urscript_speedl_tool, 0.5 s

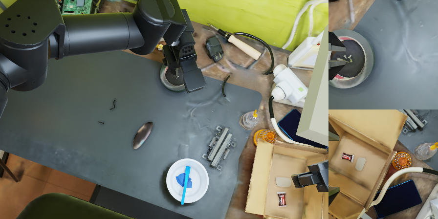R 336 694 38, -1 100 0, 96 0 28, 69. L 44 818 353, 3 100 -1, -95 3 -31, 15. Camera 873, 0 96 27, 100 0 0

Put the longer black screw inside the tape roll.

speedl(in_tool([0.000, 0.000, 0.000, 0.00, 0.00, 0.00]), a=5) # right
rq_move(87) # right
speedl(in_tool([0.033, 0.028, -0.009, 0.36, 0.22, -0.58]), a=5) # left
rq_move(216) # left
